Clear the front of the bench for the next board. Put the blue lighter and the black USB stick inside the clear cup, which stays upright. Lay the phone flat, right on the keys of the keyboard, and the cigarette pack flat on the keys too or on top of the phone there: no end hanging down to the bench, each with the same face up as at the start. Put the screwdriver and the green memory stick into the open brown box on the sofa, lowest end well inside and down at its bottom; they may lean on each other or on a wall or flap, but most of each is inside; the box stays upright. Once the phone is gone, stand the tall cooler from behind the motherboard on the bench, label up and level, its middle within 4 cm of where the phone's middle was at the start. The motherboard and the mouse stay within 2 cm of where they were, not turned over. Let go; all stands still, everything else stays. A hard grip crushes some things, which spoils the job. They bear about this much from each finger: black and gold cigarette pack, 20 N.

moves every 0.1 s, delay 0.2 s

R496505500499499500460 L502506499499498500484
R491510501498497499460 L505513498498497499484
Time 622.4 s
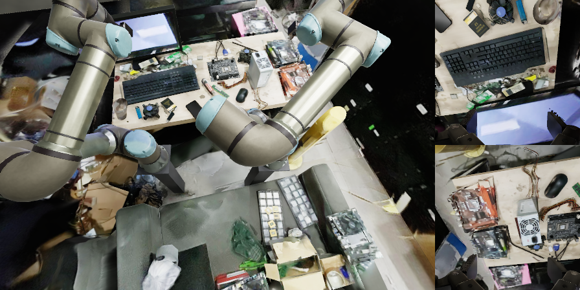C567 R586644433500588547400502497087 L399644430497589546400497499088

R480523502496494498460 L512531495495493498485
R472533503495491498472 L517543493493489497500
R460546503493488497487 L523559490491485496500
R454552503492486497500 L525567489490483495500
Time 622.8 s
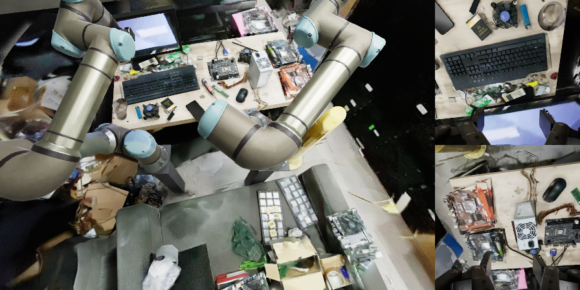C567 R582649433500590544400503492051 L402651429496591542400499493072

R450557503491485496500 L528573488489482494500
R451556504491485497500 L528572489488482495500
R450557504491484496500 L529572488488482495500
R450557504491484496500 L528572488488482495500
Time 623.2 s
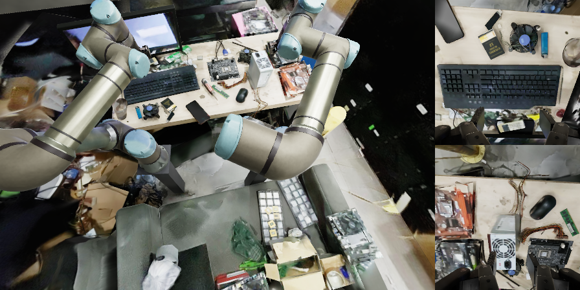C567 R565668434496594534404506474042 L411675425494596529404503472072

R450557503491485496500 L529573488489482494500
R451557504491485496500 L528573489488482495500
R450557503491485496500 L527573489488482495500
R450557503491484496500 L525573490488482495500
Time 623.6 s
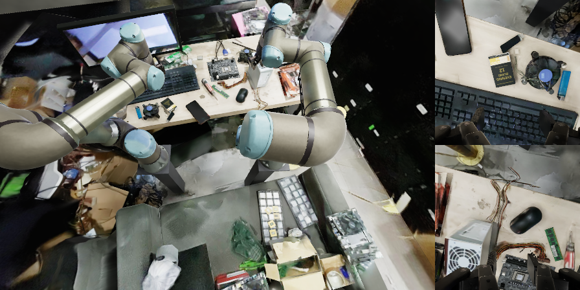C567 R547688436495597522411506455042 L422702421496599513413503450072

R450557503491485497500 L518567492493488496500
R451557504491485497500 L512561495496494498500
R453558504491485496500 L505542498
R456559504491484496500 L502529499
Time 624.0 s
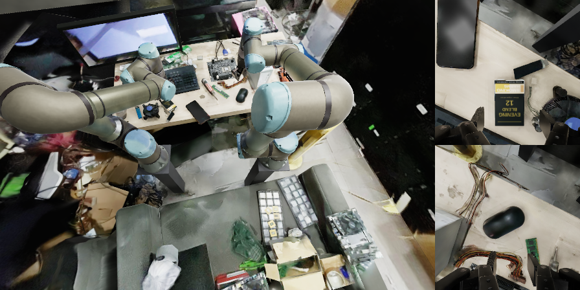C567 R529709437497599510422504438042 L430727417500600501424501434072

R469557503494489497500 L500511500
R481553502497495499500 L500505499
R493539500
R497527499
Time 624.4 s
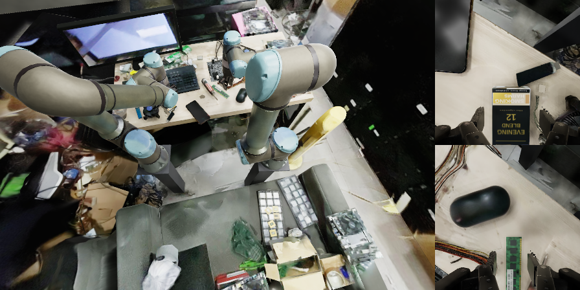C567 R515730439500600500433500426042 L430737417500600500425500434072

R499511500
R499505500
hold
hold
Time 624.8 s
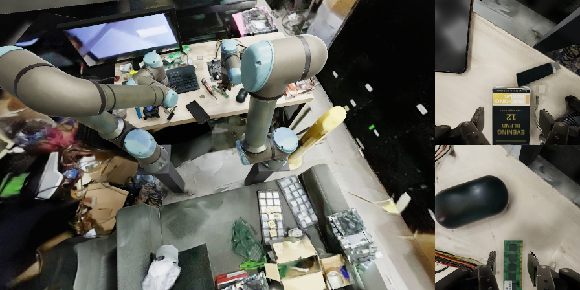C567 R514739439500600500433500426042 L431737417500600500425500434072

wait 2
R499504499 L501506500
R499508498 L502511501
R499515497 L501517501
R500519498 L500518500
R500517498 L500517499
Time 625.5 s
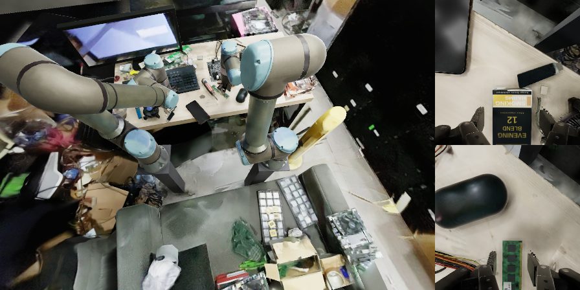C567 R513741439500600500433500426042 L431739417500600500425500434072

R500512499 L500514500
R500505499 L500508500
R500503499 L500504500
L500501500500500500479
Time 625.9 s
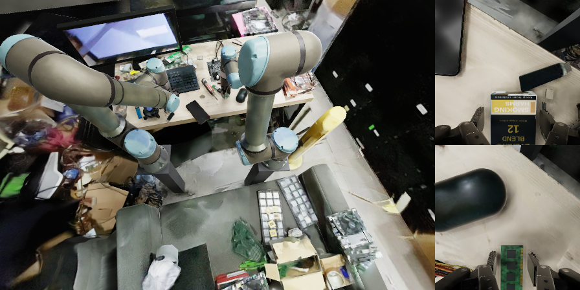C567 R513746438500600500433500426042 L431745417500600500425500434072

L500500500500500500479
L500500500500500500480
hold
hold
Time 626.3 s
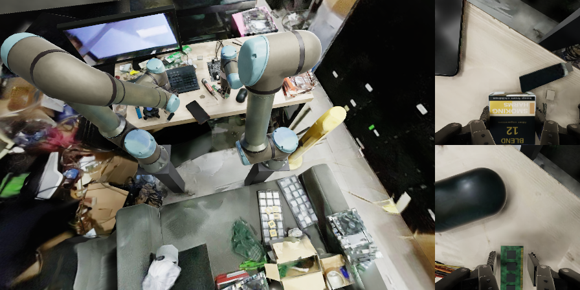C567 R513747438500600500433500426042 L431745417500600500425500434053

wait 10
L500493500
L500486500
L496473514501505501500
L492468528502510501500
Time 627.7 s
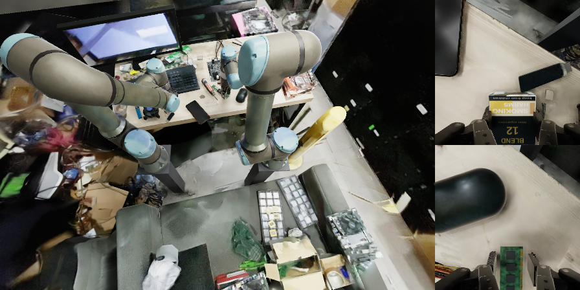C567 R513747438500600500433500426042 L431744417500600499425500434051

L484473553503519502500
L479484567504524502500
L477493571504526502500
L479494564503523501500
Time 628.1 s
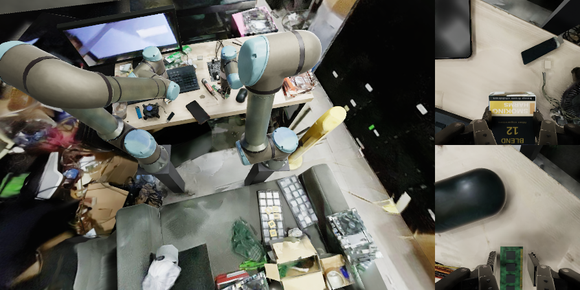C567 R513747438500600500433500426042 L428734429499600502415500447051

L486496544502516501500
L490497530501510501500
L496498512501504501500
L498498507
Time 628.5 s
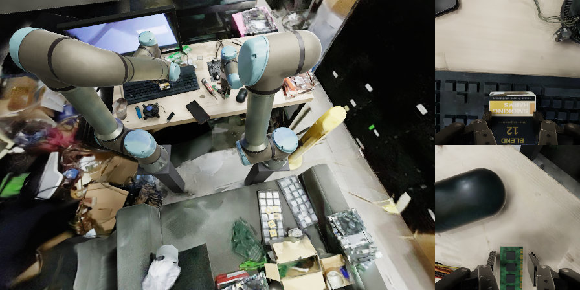C567 R513747438500600500433500426042 L421733450498600506404500471051

hold
hold
hold
hold
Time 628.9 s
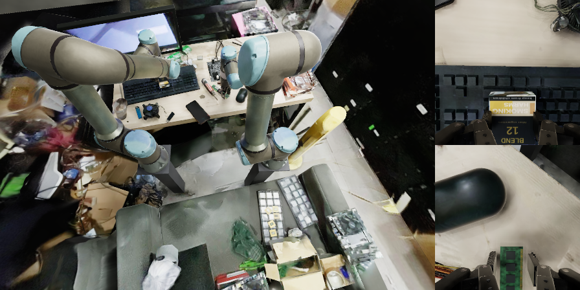C567 R513747438500600500433500426042 L420732452498600507404500473051

R500501500
hold
R500501500
R500501500
hold
R500502500
hold
R500502500
hold
R500502500
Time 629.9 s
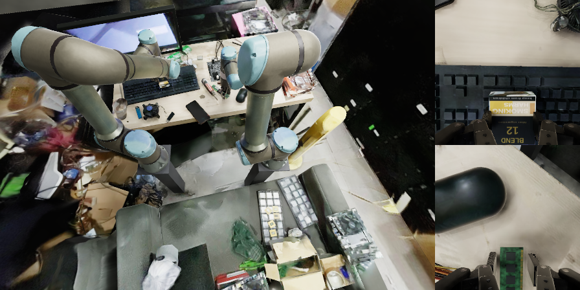C567 R513747438500600500433500426042 L420732452498600507404500473051

R500500500
hold
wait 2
R500500501
R500500500
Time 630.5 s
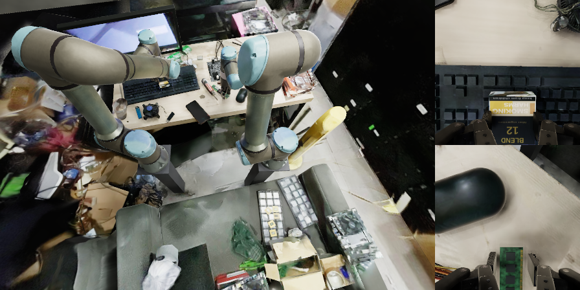C567 R513747438500600500433500426042 L420732452498600507404500473051

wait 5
R500499500500500500460
R500499500500500500460
R500499500500500500460
R500500500500500500471
R500500500500500500471
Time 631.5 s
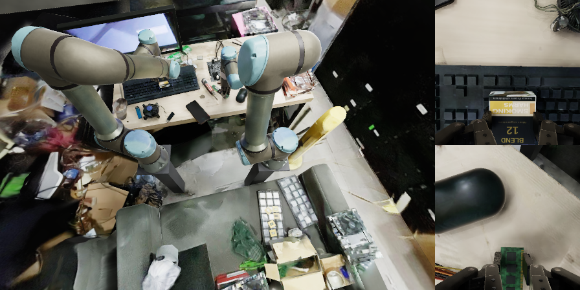C567 R513747438500600500433500426029 L420732452498600507404500473051

R500500500500500500471
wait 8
R500493500 L500504500
R500486500 L500508500
R499467499 L499514499
R499455498 L499517499
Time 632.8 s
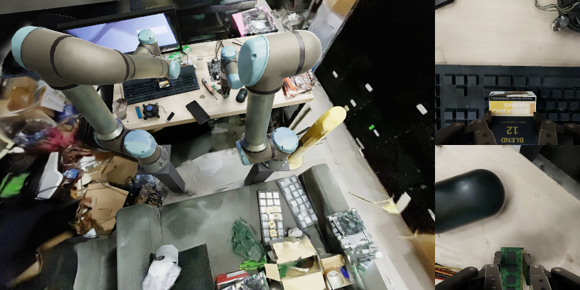C567 R513746438500600500433500426029 L420732452498600507404500473051

R490451476500498500490 L499516499
R483458455500496500490 L500512499
R475470435500494500490 L499507499
R474478432500494500490 L499504499
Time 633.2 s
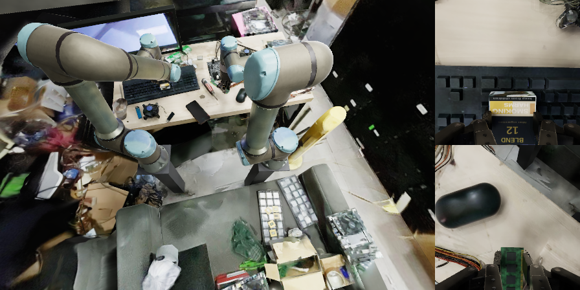C567 R511731433500600500434500425029 L420737452498600507404500473051

R473484429500494500490 L499502499499500500515
R474484429500494500490 L499501499499500500515
R474484428500493500490 L499501499499500500514
R474484429500493500490
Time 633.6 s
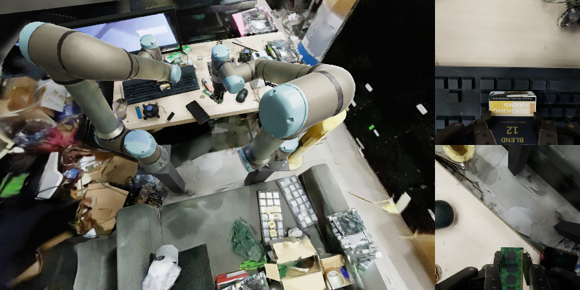C567 R502722408500600500440500420029 L420738452498600507404500473058

R476485428500493500490 L500494500
R479486427500494500490 L500487500
R483488425500494500490 L503473492497504500468
R486490424500494500490 L507464484494508500468
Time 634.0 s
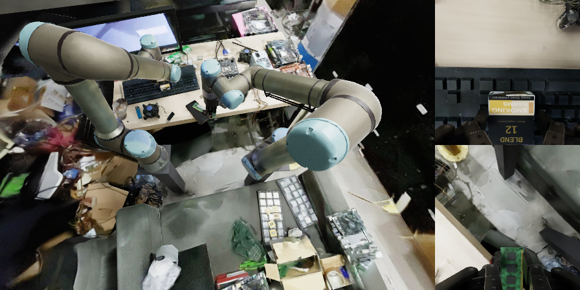C567 R492717382500600500447500415029 L420738452498600506404500473066

R491492423500493500490 L515471463485518501469
R494493423500493500490 L521485447478526502485
R499495423500493499490 L525496434472532503500
R502497422500494499490 L525496434472533503500
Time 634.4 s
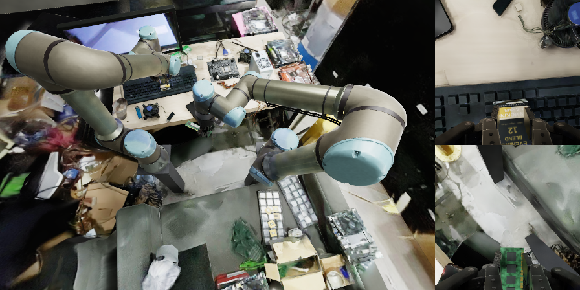C567 R487713354499600500455500411029 L423728443497600494401496487034

R507498423500494500490 L524500435472533503500
R509500423500494500490 L522503437472533503500
R514502424500493500490 L513516447480523502500
R516504424500493500490 L506527457488514501500
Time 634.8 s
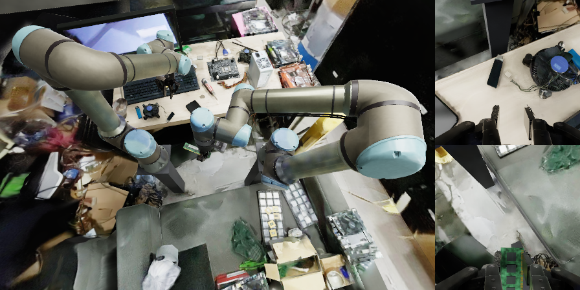C567 R488712326500600500462500408029 L432728419484591463405495531034

R522507427500493500490 L499529474496504500500
R526510428500494500490 L498522485498502500500
R532513431500494500490 L498511495
R536515433500493500490 L499505497
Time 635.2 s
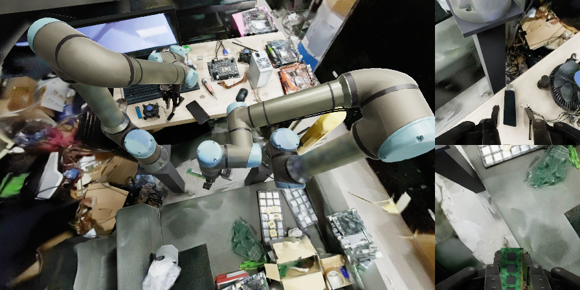C567 R495713298500600500470500405029 L434736405475585453412500547034

R542519438500493500490
R546522441500493500490
R551525447500493500490
R554527451501493499490
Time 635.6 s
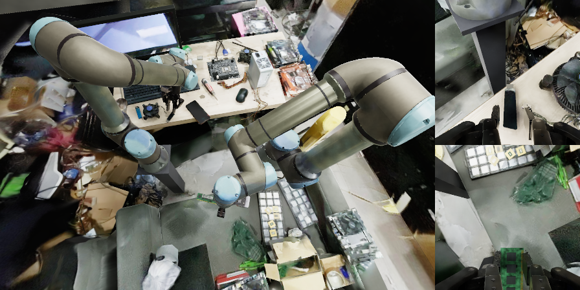C567 R508719274500600500479500402029 L434738404475585453412500547034

R558529457501493499490
R560531461500494500490
R562532465500494500490
R563532466500494500490
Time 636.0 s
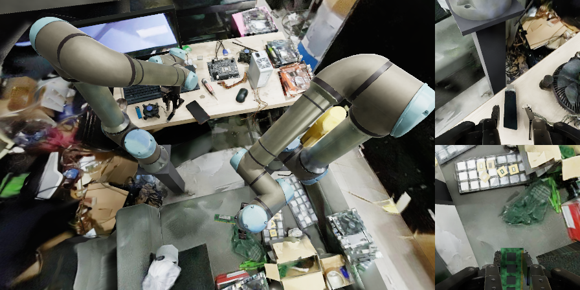C567 R528729256500600500487500401029 L434738404475585453412500547034

R563532466501493499490
R563532466500493500490
R562533466500494500490
R562532466500494500490
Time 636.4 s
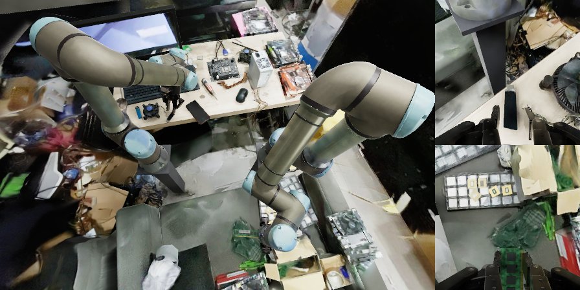C567 R550740243500600500496500400029 L434738404475585453412500547034

R562532466500494500490
R562532465500494500490
R562533465500494500490
R562532465501494500490
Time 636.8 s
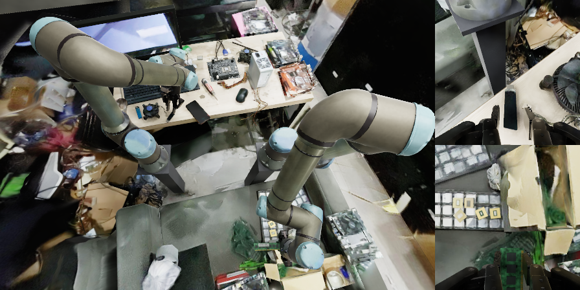C567 R573752230500600500503500400029 L434738404475585453412500547034

R562532466500493500490
R562532466500493500490
R555529470500494500490
R549526473500495500490
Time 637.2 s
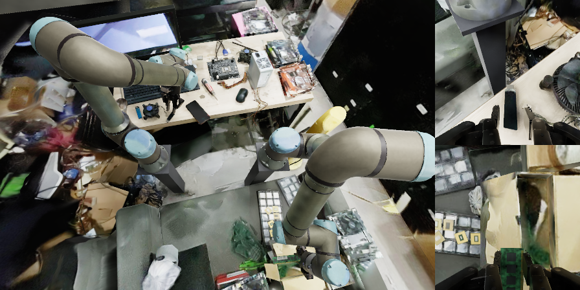C567 R596763217500600500512500401029 L434738404475585453412500547034

R533518483
R523513488
R509505495
R504503498
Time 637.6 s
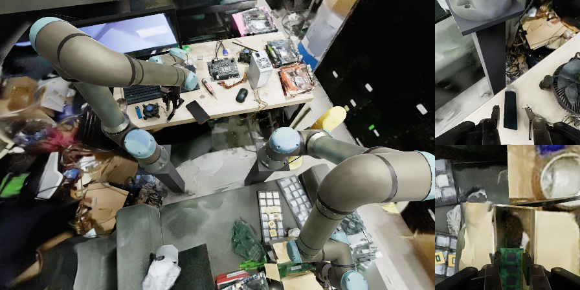C567 R612772208500600499517500402029 L434738404475585453412500547034

hold
hold
R500506500 L500504500
R500512500 L501509500500501500500
R500524500 L501515500
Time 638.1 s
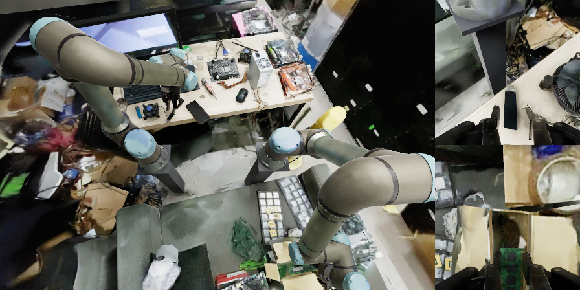C567 R613773207500600500517500402029 L434738404475585453412500547034

R500531500 L501518500
R500533500 L500516500
R500529500 L500512501
R500523500 L500505501
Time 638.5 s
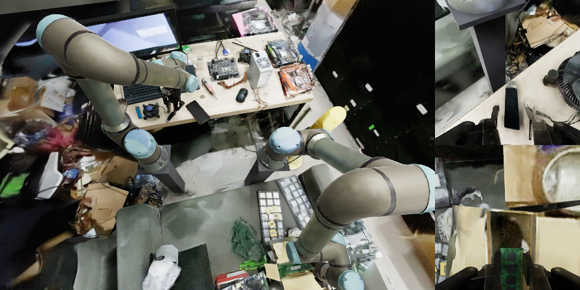C567 R613781208500600500517500402029 L434743404475585453412500547034

R500519500 L500502501
R500510499 L500500500500500500466
R500504499 L500500500500500500466
R500500499500499500514 L500500500500500500467
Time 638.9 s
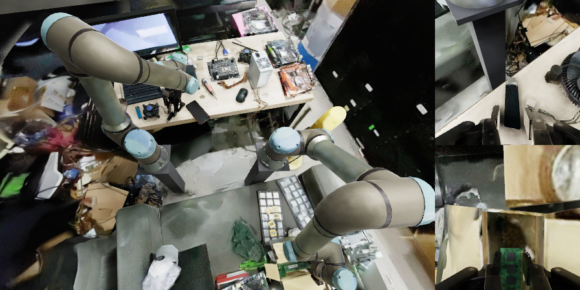C567 R613789208500600500517500402029 L434745404475585453412500548034

R500500500501499500507 L500500501500500500480
R500500500500500500507 L500500500500500500480
L500500500500500500480
hold
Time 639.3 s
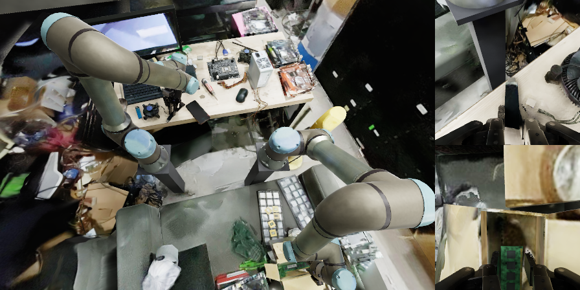C567 R614790207500600500518500402036 L434745404475585453412500548020

hold
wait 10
R500493500 L500493500
R500487500 L500486500
R499468500 L502467505
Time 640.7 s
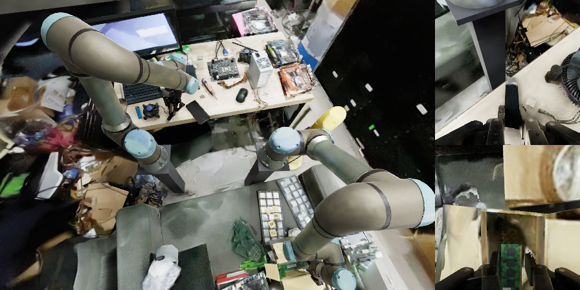C567 R614790207500600500517500402036 L434745404475585453412500548020

R499455501 L505453510
R483445510500502500514 L508436517
R467447519500504500514 L510430521
R448455529500506500513 L491441517506507492490
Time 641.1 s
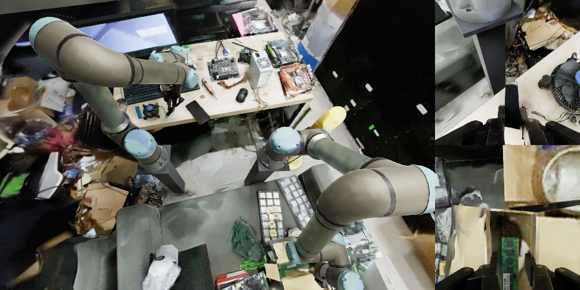C567 R613778208500600500517500401036 L435733406475585453412500548020

R442463532500507500500 L471457510512515484490
R438469535501508500500 L448475500518522476490
R438469535501508500500 L442482497520524473490
R438469536500508500500 L436487494521525472490
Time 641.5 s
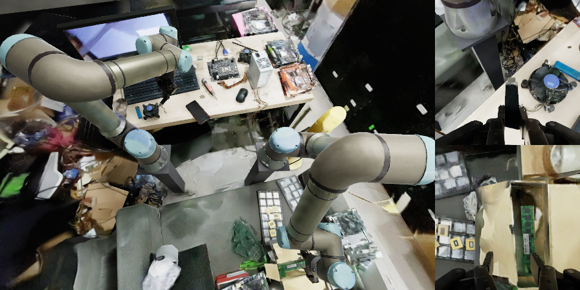C567 R595762218500600500510500400050 L430713411481591464419506558020

R438469536500508500500 L437486494521526472490
R438470536500508500500 L437486494521526472490
R438469535500508500500 L438486493520525472490
R461481523500505500500 L460491495513516482490
